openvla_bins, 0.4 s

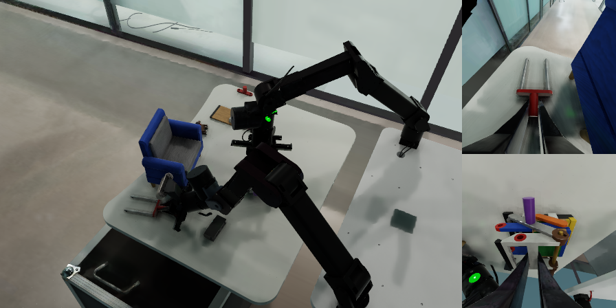R 84 37 1219, -1 79 62, 99 8 -8, 14. L -194 158 1212, -82 23 52, 20 -74 65, 15. Camera 1024, 0 -66 -75

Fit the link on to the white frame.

128 128 128 128 128 128 0 135 124 117 129 134 131 0
